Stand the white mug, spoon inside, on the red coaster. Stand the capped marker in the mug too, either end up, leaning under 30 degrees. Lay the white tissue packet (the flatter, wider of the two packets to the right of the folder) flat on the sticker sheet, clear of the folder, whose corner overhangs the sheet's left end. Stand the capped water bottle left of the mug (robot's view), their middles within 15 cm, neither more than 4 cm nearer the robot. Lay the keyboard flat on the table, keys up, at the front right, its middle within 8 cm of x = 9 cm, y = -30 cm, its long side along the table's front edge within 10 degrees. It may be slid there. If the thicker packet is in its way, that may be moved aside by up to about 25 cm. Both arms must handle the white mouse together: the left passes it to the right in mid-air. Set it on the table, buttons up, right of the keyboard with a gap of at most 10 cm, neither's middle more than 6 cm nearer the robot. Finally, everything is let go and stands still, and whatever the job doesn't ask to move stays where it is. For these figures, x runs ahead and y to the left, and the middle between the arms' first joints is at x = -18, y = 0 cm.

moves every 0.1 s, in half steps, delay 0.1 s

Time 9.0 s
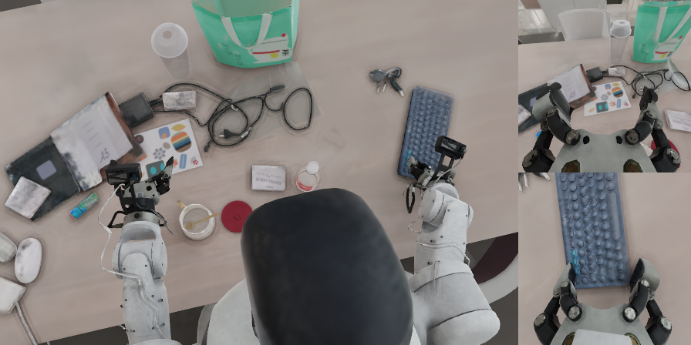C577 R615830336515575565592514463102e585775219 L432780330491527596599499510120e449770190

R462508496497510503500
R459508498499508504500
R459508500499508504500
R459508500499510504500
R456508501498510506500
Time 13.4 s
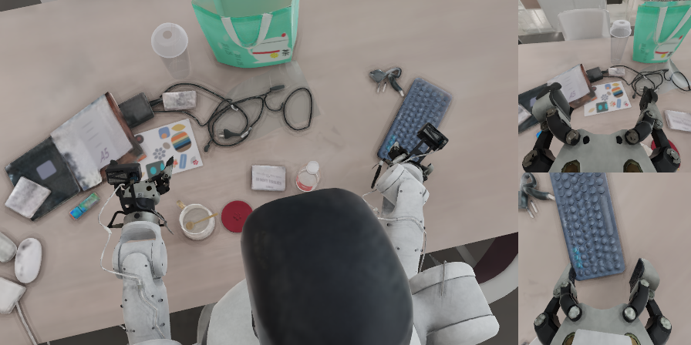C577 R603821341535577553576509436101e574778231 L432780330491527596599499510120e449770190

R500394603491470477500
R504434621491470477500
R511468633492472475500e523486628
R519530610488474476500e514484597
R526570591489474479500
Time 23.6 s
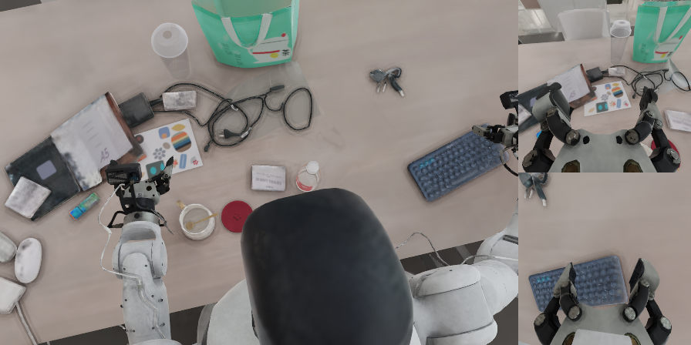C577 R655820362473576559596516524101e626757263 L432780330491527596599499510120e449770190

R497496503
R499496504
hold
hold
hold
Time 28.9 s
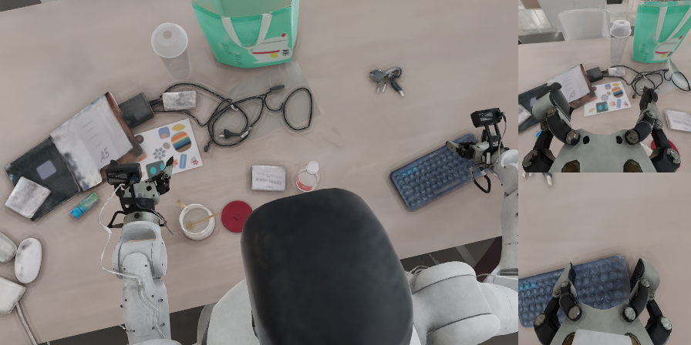C577 R641830354475575561597514522102e628758246 L432780330491527596599499510120e449770190

R478514480
R479514478
R479514478
R478514480
R478512480
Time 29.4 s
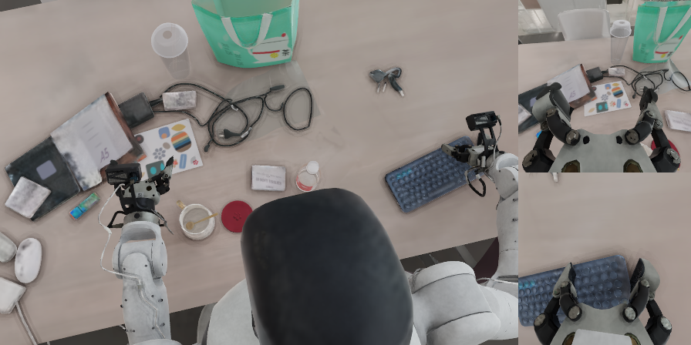C577 R637830352475575561597514522102e628759242 L432780330491527596599499510120e449770190

R476512479
R478512480
R478512480
R478512480
R478512482
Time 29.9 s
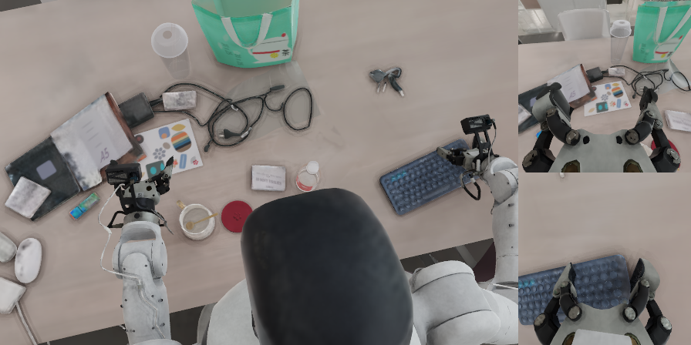C577 R634830350475575561597515522102e627759239 L432780330491527596599499510120e449770190

R478512482
R478512480
R478512480
R478512482
R478512482
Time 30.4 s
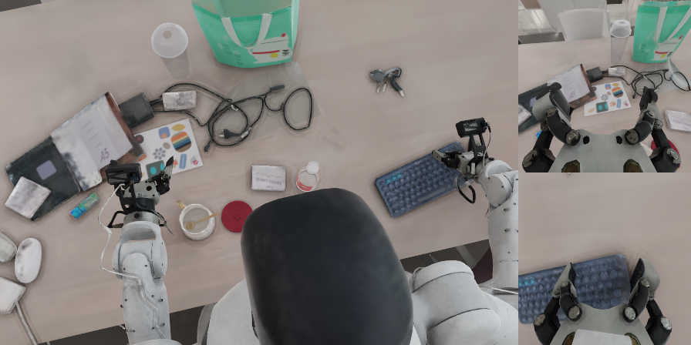C577 R631830348475575561597514522102e626760236 L432780330491527596599499510120e449770190

R478512480496500501500
R482512483
R487512486
R492512490
R492512490
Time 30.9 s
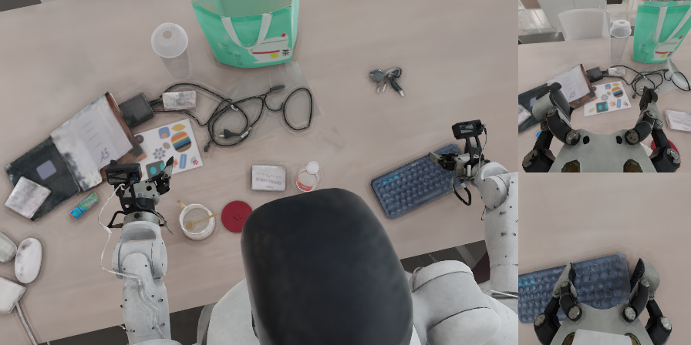C577 R628830346476575561597514521102e625760234 L432780330491527596599499510120e449770190

R492510490
R492510490
R492512490
R492512490
R487510486
R484510483
R482512483
R482512483497500503500
R478512480
R477512478
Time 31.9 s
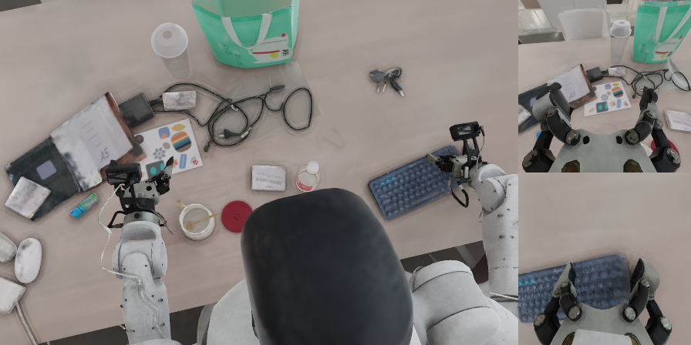C577 R626830345476575561597514521102e625760232 L432780330491527596599499510120e449770190

R477512478498500501500
R479512478
R479510478
R478510480496500501500
R478512480
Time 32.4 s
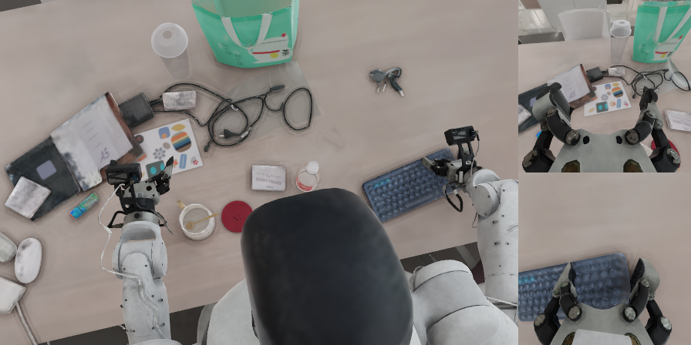C577 R623830342476575562597514520102e623760229 L432780330491527596599499510120e449770190

R476510479497500503500
R476510479
R476510479
R478510480498500501500
R478510480
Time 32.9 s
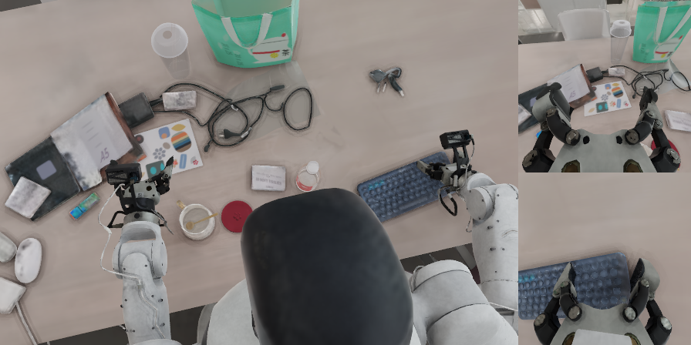C577 R620830340477575562597515519102e622761226 L432780330491527596599499510120e449770190

R476510479496500501500
R476510479
R476510481498500501500
R478510482
R476508481
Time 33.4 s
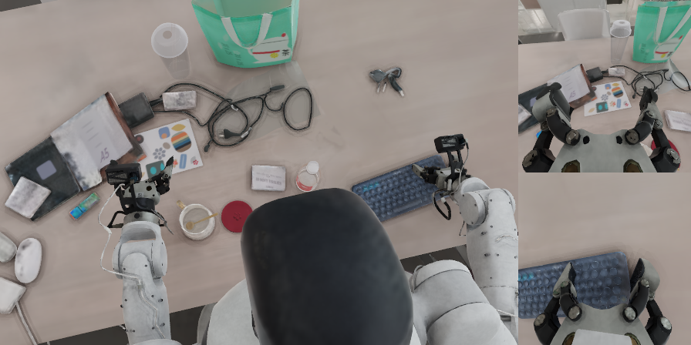C577 R616830337478575562597514518102e620761223 L432780330491527596599499510120e449770190

R476508481497500503500
R481508485
R488508489
R492510492
R492510492
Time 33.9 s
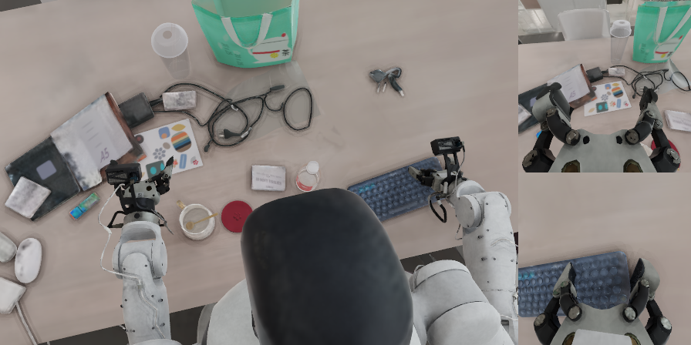C577 R614830336478575562597515517102e619761221 L432780330491527596599499510120e449770190

R492510492
R492510492
R492510492
R492510492
R487510488
R483510485
R480510482
R480508480
R480508480498500501500
R480508480
R478508480
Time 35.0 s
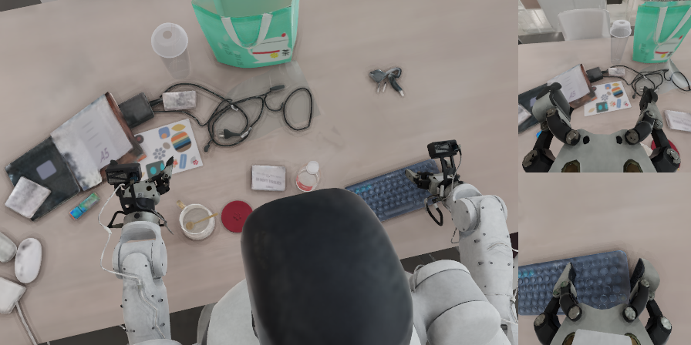C577 R611830333478575562598514517102e618761219 L432780330491527596599499510120e449770190

R478510480
R478510480498500501500
R478508480
R476508479
R478508480497500503500
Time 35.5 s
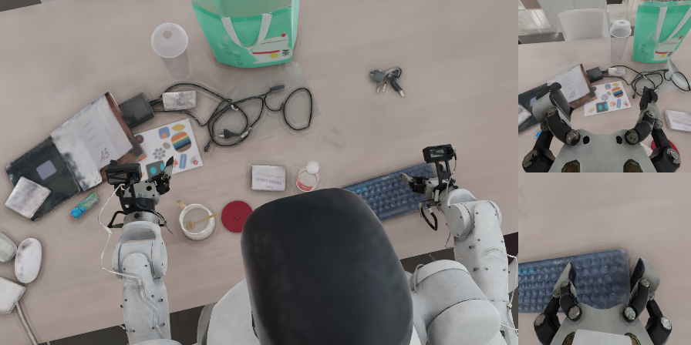C577 R608830331479575563598514516102e616760216 L432780330491527596599499510120e449770190

R480508480
R480508480
R483508485
R488508489
R490508491
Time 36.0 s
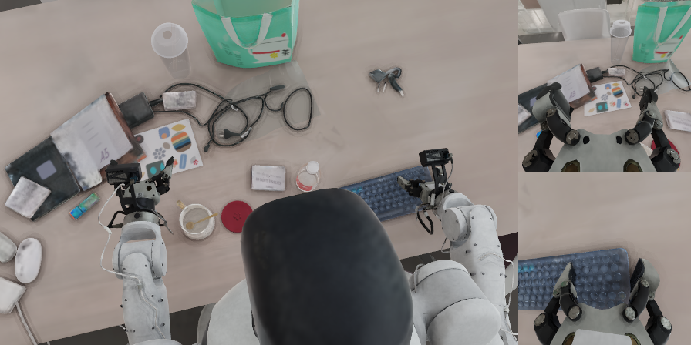C577 R606830329479575563598515515102e615760213 L432780330491527596599499510120e449770190

R490508491
R490508491
R490508491
R490508491
R492508492
R505488495 L521502499497510503475
R520466501 L541504500492522508475
R513432520501488496500 L568508499486536513484
R497406536504474493500 L585510499483546518500
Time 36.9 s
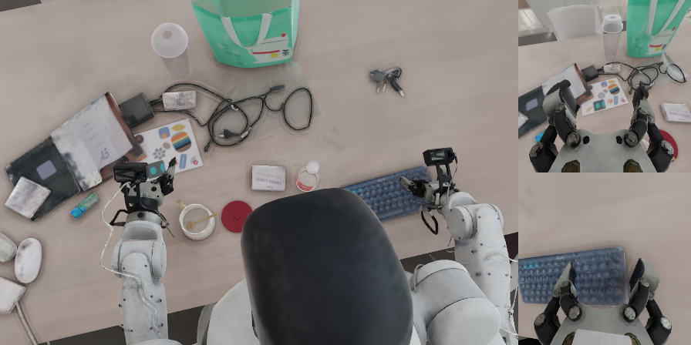C577 R608826328477576561597516516101e617759215 L438781329500531595600503499097e446770191

R474396553506464491500 L593516499482550520500
R467396562507460489500 L593518501483550518500
R457396571507458489500 L591526501483550518500
R456398575507460487500 L588530502482550520500
R454404575509460490500 L586534502482550520500
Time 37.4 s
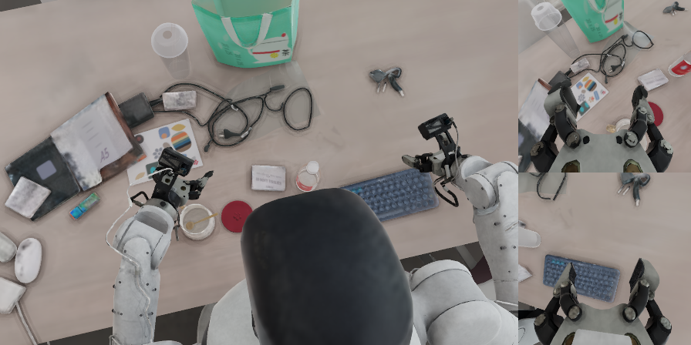C577 R600801342464576554588508547101e630753229 L462787328534549580588515454096e433768200

R456410573507462489500 L586536502483550518500
R469430556504472491500 L582542501483550518500
R479446542504478493500 L580546502482550520500
R491476520501488496500 L576552503482550520500
R500492508e497502510 L576554503483550518500
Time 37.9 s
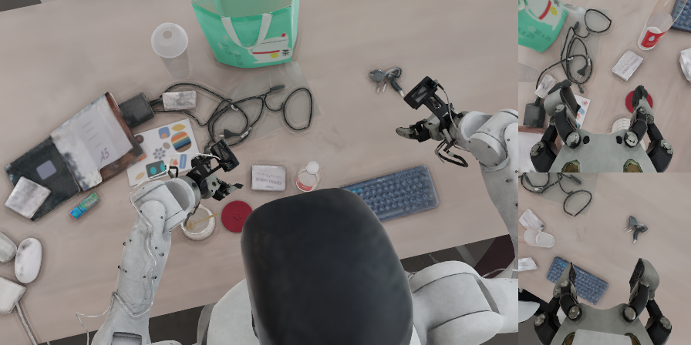C577 R591784355456577546573500569101e638745250 L483799327554569549554516418096e428767222

Re494510498 L570562502480550520500e491468613
L567566503480550520500e498458619
L551572503484550523500
L549572500483548518500
L537556501486536515500
